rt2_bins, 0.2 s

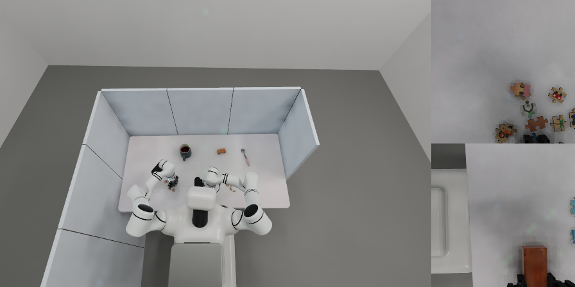R 259 -53 18, 0 0 -100, 100 3 0, 29. L 319 208 10, 0 0 -100, 84 -54 0, 14. Camera -163 -49 1430, 50 -2 -87, 0 -100 2

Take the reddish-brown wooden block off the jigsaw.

0 128 129 128 128 128 128 68 128 128 128 128 128 128 219
